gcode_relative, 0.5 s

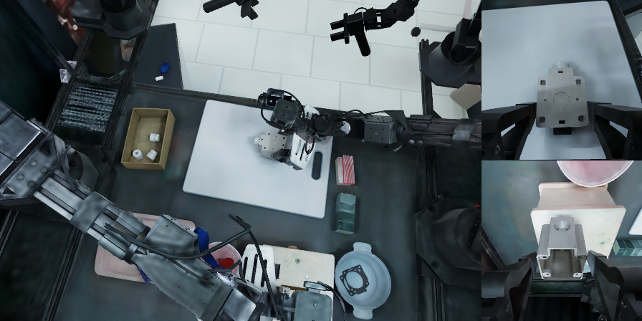R 186 31 191, 1 38 -93, -100 2 -1, 53. L -164 21 56, -10 -61 -79, -99 16 1, 53. Camera 153 -24 769, -34 -5 -94, -15 99 0

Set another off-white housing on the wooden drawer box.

T1 G91 G1 X7.9 Y5.3 Z-40.2 A0.2 B0.2 C1.1 S40.2
T2 G91 G1 X0.0 Y0.0 Z0.0 A0.1 B0.1 C0.1 S40.3
